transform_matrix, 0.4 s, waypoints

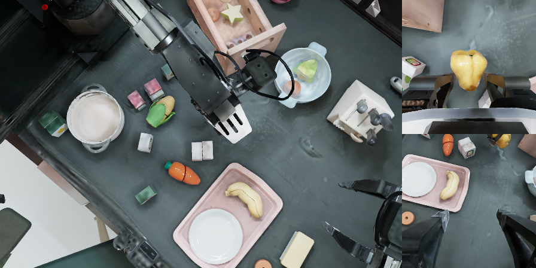R -4 -176 191, -17 70 -70, 97 26 2, 62. L 9 88 63, 15 1 -99, -22 -97 -4, 43. Camera -107 17 731, 9 9 -99, 66 -75 -1
right matrix: -0.192 0.966 -0.172 -0.004 0.669 0.258 0.697 -0.176 0.718 0.019 -0.696 0.191; gripper: 0.062
left matrix: 0.964 -0.220 0.150 0.009 -0.224 -0.975 0.006 0.088 0.145 -0.039 -0.989 0.063; gripper: 0.043

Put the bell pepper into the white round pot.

right matrix: -0.183 0.967 -0.176 -0.004 0.676 0.254 0.692 -0.176 0.714 0.008 -0.700 0.191; gripper: 0.063
left matrix: 0.980 -0.165 0.108 -0.037 -0.165 -0.986 -0.005 0.134 0.108 -0.013 -0.994 0.103; gripper: 0.000
